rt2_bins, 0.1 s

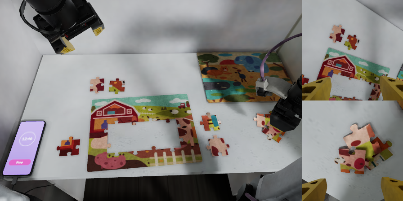R 234 -388 74, -3 -3 -100, 73 -68 0, 61. L 350 121 252, 39 -13 -91, 42 -86 30, 56. Camera -37 -8 571, 56 -4 -83, -5 -100 2

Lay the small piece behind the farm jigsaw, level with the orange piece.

0 128 128 126 128 128 129 89 128 128 128 128 128 128 104
